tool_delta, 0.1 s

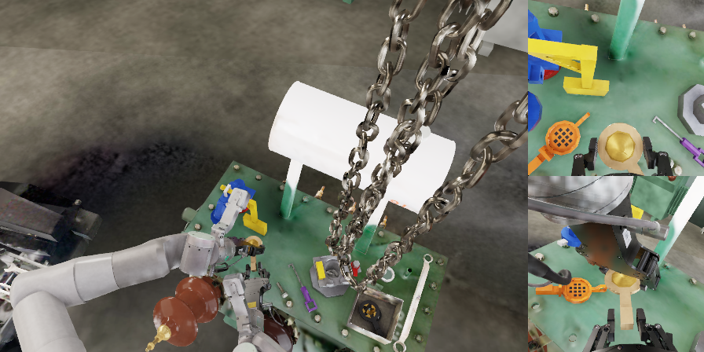R -27 994 306, 1 36 93, 95 -28 10, 26. L -37 982 371, 41 82 39, 88 -24 -42, 56. Camera 1107, 0 86 52, 100 0 0

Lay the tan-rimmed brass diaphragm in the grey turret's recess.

R500500500500500500497 L500500500500500500460
